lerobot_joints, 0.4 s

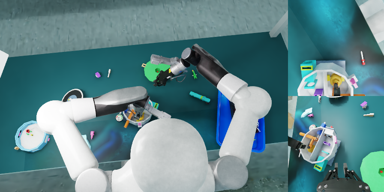R joints 93 30 -108 -63 64 23 61, 494 -44 182, -10 65 -75, 97 -9 -22, 16. L joints -94 28 105 -107 -12 47 -70, 336 54 137, 1 -2 -100, -86 52 -1, 0. Camera 8 51 1260, 36 -2 -93, -9 -100 -1
{"right_j1.pos": 92.5, "right_j2.pos": 30.5, "right_j3.pos": -107.8, "right_j4.pos": -63.1, "right_j5.pos": 64.1, "right_j6.pos": 23.0, "right_j7.pos": 61.1, "right_grip.pos": 23, "left_j1.pos": -93.9, "left_j2.pos": 28.4, "left_j3.pos": 104.9, "left_j4.pos": -106.8, "left_j5.pos": -12.5, "left_j6.pos": 46.5, "left_j7.pos": -70.3, "left_grip.pos": 0}

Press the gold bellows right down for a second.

{"right_j1.pos": 92.5, "right_j2.pos": 30.5, "right_j3.pos": -107.8, "right_j4.pos": -63.1, "right_j5.pos": 64.1, "right_j6.pos": 23.0, "right_j7.pos": 61.1, "right_grip.pos": 22, "left_j1.pos": -95.0, "left_j2.pos": 27.2, "left_j3.pos": 108.4, "left_j4.pos": -106.0, "left_j5.pos": -16.0, "left_j6.pos": 45.7, "left_j7.pos": -65.6, "left_grip.pos": 0}
